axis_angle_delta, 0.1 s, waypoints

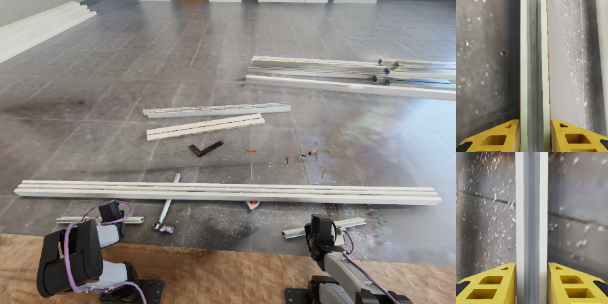R 238 -353 14, 63 -24 -74, -78 -18 -60, 18. L 241 485 12, 46 57 -67, 81 4 59, 18. Camera -123 -26 845, 69 4 -73, 5 -100 0

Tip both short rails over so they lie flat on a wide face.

right position: 0.6 0.4 0.1; rotation: 0.29 -0.36 0.89 1.8; gripper: 0.0
left position: -0.2 -0.3 0.0; rotation: -0.24 -0.97 0.03 1.4; gripper: 0.0
